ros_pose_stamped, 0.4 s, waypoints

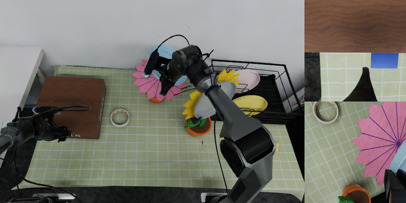R 413 -98 295, 30 13 -95, 90 -36 23, 4. L 257 307 125, 20 -1 -98, -3 -100 0, 55. Camera 5 -2 893, 47 -7 -88, -1 -100 8
right_pose: {position: {x: 0.4126, y: -0.0978, z: 0.2948}, orientation: {x: 0.809, y: 0.565, z: 0.161, w: 0.031}}
right_gripper: {position: 0.0040}
left_pose: {position: {x: 0.2574, y: 0.3072, z: 0.1249}, orientation: {x: 0.995, y: -0.013, z: 0.100, w: 0.002}}
left_gripper: {position: 0.0548}

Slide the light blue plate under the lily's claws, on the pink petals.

right_pose: {position: {x: 0.4029, y: -0.0964, z: 0.2365}, orientation: {x: 0.654, y: 0.738, z: 0.068, w: 0.152}}
right_gripper: {position: 0.0014}
left_pose: {position: {x: 0.2574, y: 0.3071, z: 0.1251}, orientation: {x: 0.995, y: -0.013, z: 0.100, w: 0.002}}
left_gripper: {position: 0.0559}
